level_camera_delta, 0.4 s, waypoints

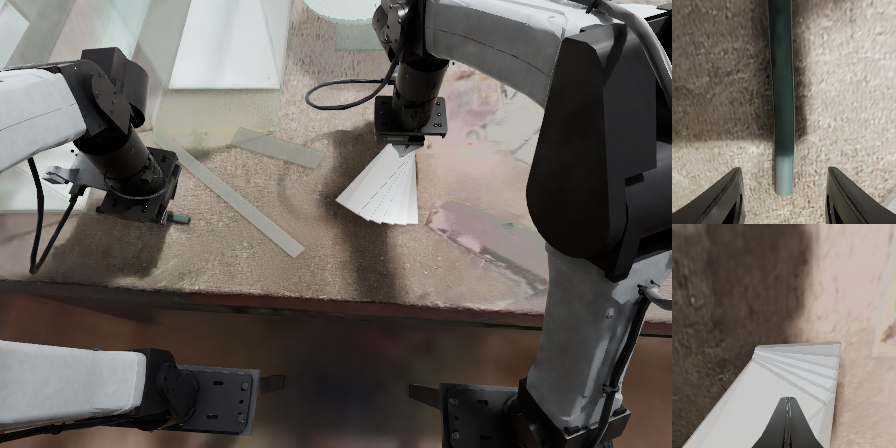R 96 491 341, 0 100 1, 100 0 -5, 0. L -280 478 232, -16 99 2, 14 0 99, 41. Camera 525, -2 92 39, 100 3 0

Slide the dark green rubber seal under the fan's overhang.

R501505495498500499500 L500532500500500500499
